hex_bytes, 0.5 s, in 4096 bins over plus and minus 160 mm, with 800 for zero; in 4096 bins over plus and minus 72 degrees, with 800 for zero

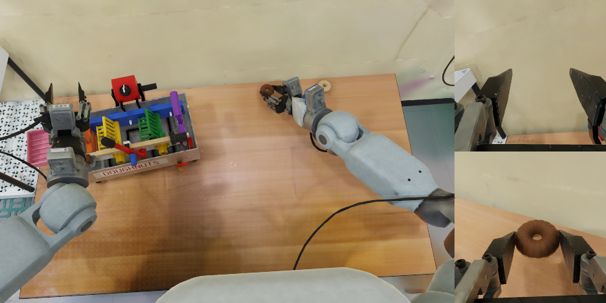R 124 906 577, -49 51 71, 85 8 53, 43. L -366 666 433, -23 7 97, 95 24 20, 55. Camera 965, 0 92 38, 100 0 0

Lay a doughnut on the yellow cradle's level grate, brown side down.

8CA216582965786B35A39A27939530823A37B28715
